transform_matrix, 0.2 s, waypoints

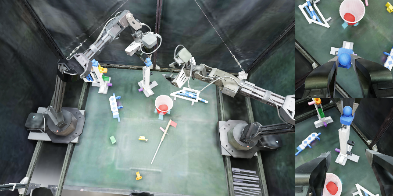R 230 -53 305, 41 74 -53, 88 -48 0, 60. L 290 42 295, -31 -41 -86, -77 64 -3, 21. Camera -229 14 984, 42 2 -91, 8 -100 1
right matrix: 0.254 0.878 0.407 0.230 0.471 -0.479 0.741 -0.053 0.845 0.003 -0.535 0.305; gripper: 0.060
left matrix: -0.560 -0.769 -0.308 0.290 -0.653 0.639 -0.407 0.042 0.510 -0.026 -0.860 0.295; gripper: 0.021

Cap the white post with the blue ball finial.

right gripper: 0.061
left matrix: -0.564 -0.764 -0.314 0.288 -0.648 0.645 -0.404 0.043 0.511 -0.024 -0.859 0.283; gripper: 0.000
